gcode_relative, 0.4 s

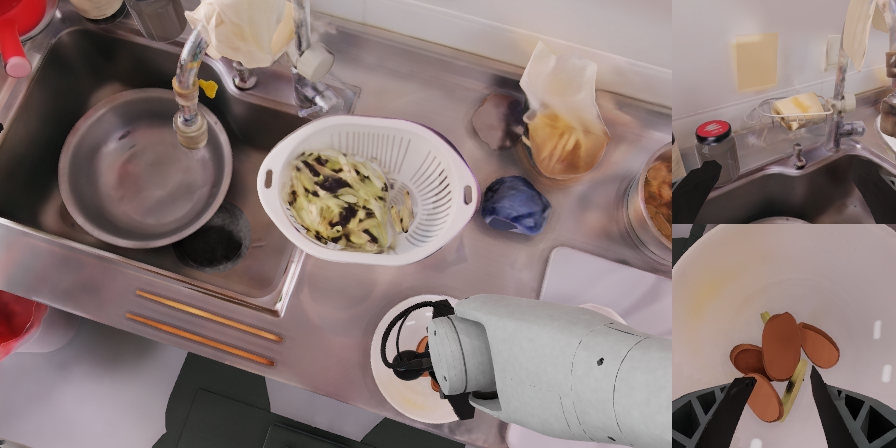R 266 -149 64, 0 0 -100, 89 46 0, 38. L 365 499 281, 83 -49 -26, -51 -86 -1, 82. Camera 173 -25 937, 27 9 -96, 31 -95 0

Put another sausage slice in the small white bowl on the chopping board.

T1 G91 G1 X-5.2 Y8.3 Z-20.3 A0.0 B0.0 C0.0 S37.6
